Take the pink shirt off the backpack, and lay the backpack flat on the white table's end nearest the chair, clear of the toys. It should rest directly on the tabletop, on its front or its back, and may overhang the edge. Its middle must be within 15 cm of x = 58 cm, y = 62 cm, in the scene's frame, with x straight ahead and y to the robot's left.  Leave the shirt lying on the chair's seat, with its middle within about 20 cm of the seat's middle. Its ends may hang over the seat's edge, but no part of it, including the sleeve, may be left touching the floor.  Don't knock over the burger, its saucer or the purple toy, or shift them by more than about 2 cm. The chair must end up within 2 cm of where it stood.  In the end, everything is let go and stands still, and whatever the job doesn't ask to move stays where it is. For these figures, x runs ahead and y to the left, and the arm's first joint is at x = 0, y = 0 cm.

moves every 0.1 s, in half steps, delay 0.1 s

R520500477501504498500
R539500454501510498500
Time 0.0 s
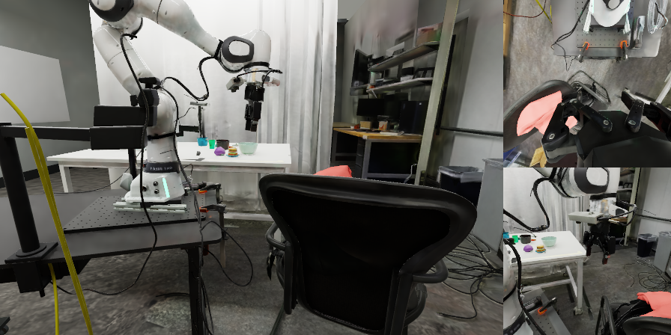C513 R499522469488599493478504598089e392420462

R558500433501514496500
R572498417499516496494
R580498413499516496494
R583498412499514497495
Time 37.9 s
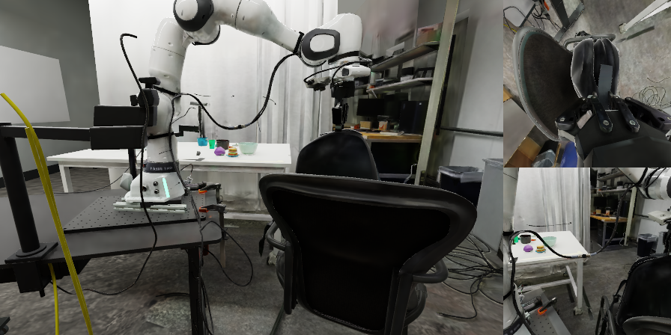C513 R575521444503600506555493583027e457428461

R535366548513520486490
R536360550513520486490
R538356555516522484490
R533378539513520487490
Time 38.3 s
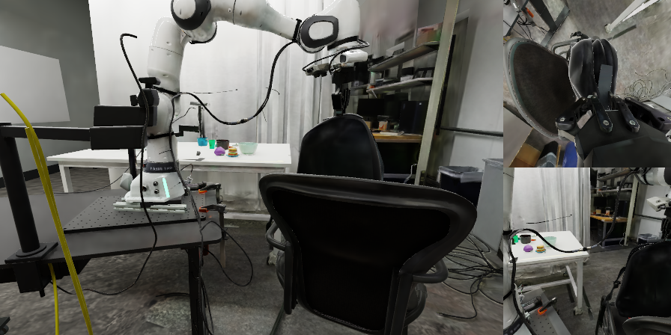C513 R580507455510599514561483577027e454426462

R525400519508516490490
R517424499504512493490
R512438489502510494490
R511444487501508496490
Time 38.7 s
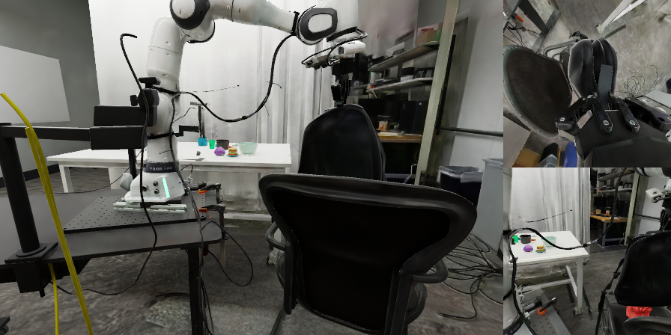C513 R582500460513598517563478574027e453426463

R511442485501508496490
R511446487501508496490
R510456489501506496490
R506474494
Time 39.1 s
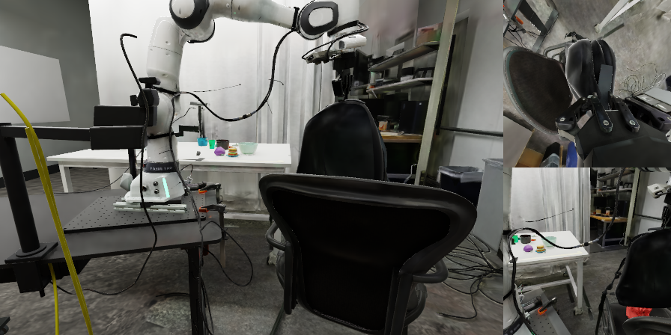C513 R583495459515597518565477572027e453426463

R504494499
R501506503
R501512504
R501512503
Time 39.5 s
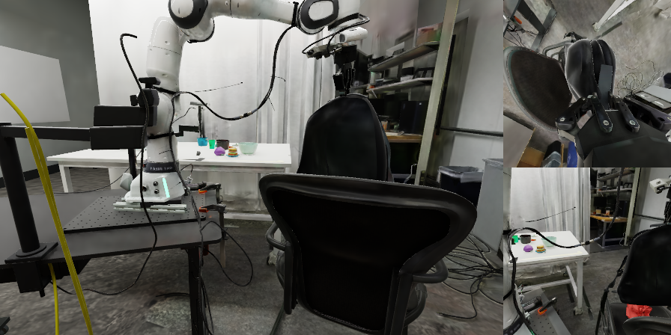C513 R583492458516597518566476571027e453425463

R502512501
R504510531501504496490
R507506561503510492490
R510504588504514487490
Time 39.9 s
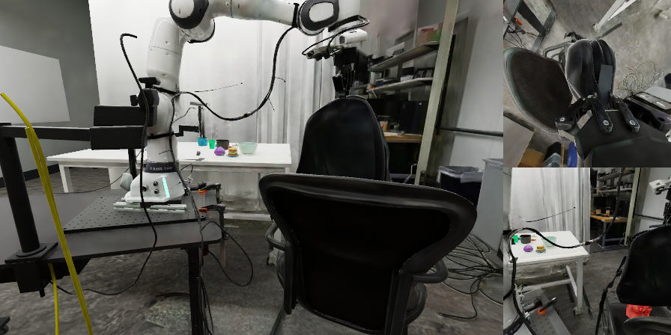C513 R583493459515597518566476571027e453426463

R505500578504512489490
R500496582504512487490
R495492583507514485490
R496490587506516483490
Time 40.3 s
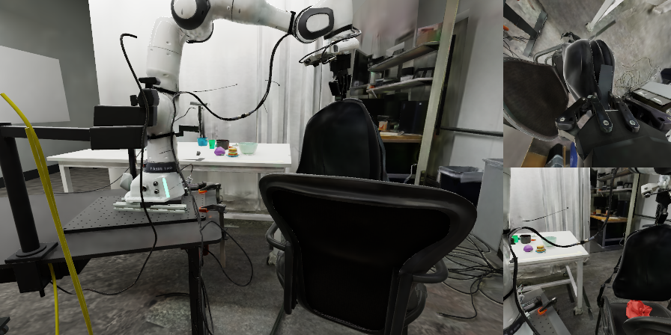C513 R586495471519596519569473567027e452425465

R493490570504514487490
R492490573504514487490
R493490576504516487490
R497490583505516485490
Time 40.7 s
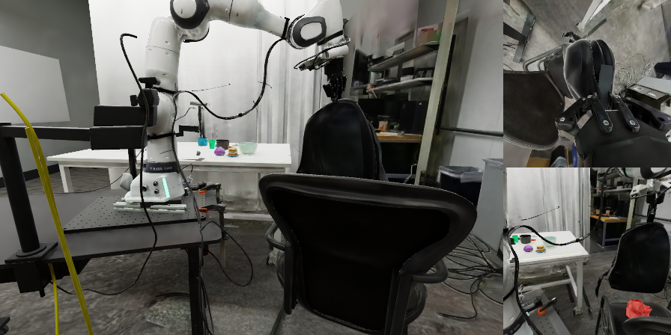C513 R587495485526594521573467560027e449424468

R494490568503512486490
R495492570503514486490
R497490573501514484490
R500490580502516482490
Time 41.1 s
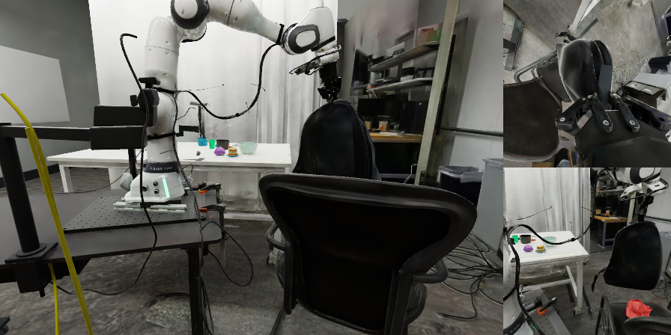C513 R588495497531592523576462553027e448423470

R497488564499512483490
R497488566501514484490
R498488569501514484490
R501486578500516481490
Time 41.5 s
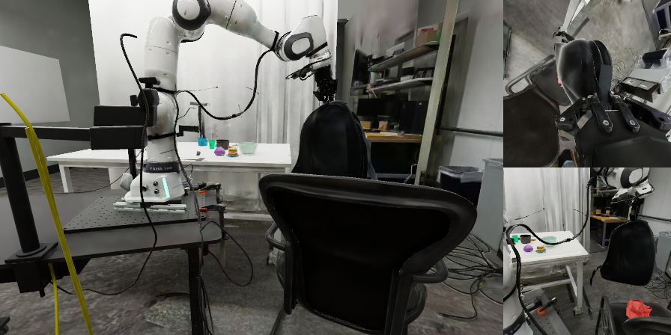C513 R588496509537590523578457546027e447423473

R500486563499512483490
R502486570499512483490
R505488573501512484490
R508488583502514482490
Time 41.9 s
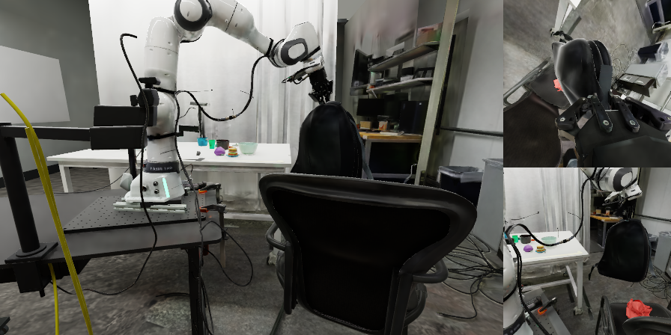C513 R588496520542588522579453539027e446423475

R510490569502512482490
R512492576502512482490
R515494581503512480490
R516494590503514480490
